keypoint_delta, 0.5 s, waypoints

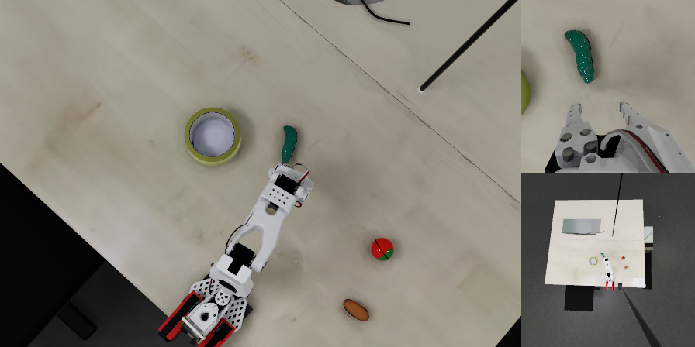R 53 1432 215, 12 97 20, 90 -2 -43, 43. Camera 1476, 0 99 16, 100 0 0

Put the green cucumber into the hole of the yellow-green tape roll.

R509498530497502486493502499
